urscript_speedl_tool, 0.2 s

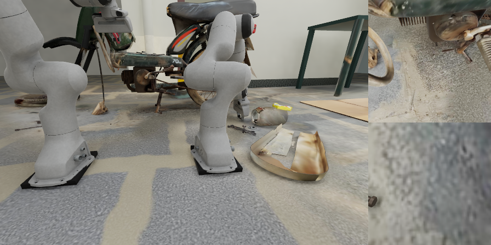R 415 386 1158, 14 99 0, 8 -1 -100, 47. L -388 -119 1061, 1 95 32, 100 0 -4, 16. Camera 403, 0 35 94, 100 0 0

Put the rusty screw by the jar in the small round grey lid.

speedl(in_tool([0.000, -0.003, 0.006, 0.00, 0.00, 0.00]), a=5) # right
rq_move(103) # right
speedl(in_tool([0.000, 0.000, 0.000, 0.00, 0.00, 0.00]), a=5) # left
rq_move(196) # left
